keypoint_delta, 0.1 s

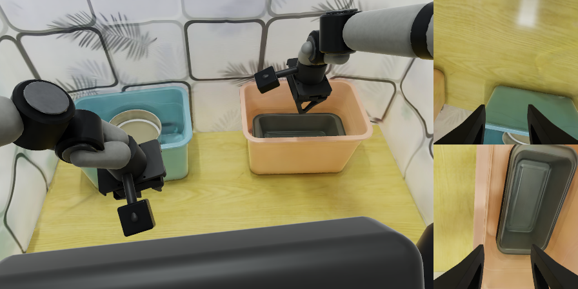R 171 516 560, -2 99 14, -15 -14 98, 38. L -137 494 325, 12 98 16, -96 16 -23, 34. Camera 790, -3 76 65, 100 3 0

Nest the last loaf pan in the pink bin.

done
